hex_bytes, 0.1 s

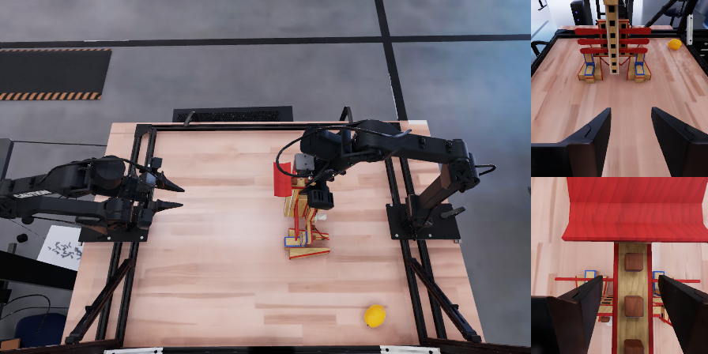R 95 741 324, -47 88 -1, -1 1 100, 48. L -228 771 296, 88 48 -1, 0 -1 -100, 37. Camera 1024, 0 91 42, 100 0 0

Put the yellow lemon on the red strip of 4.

80080080080080080062D80080080080080080089E
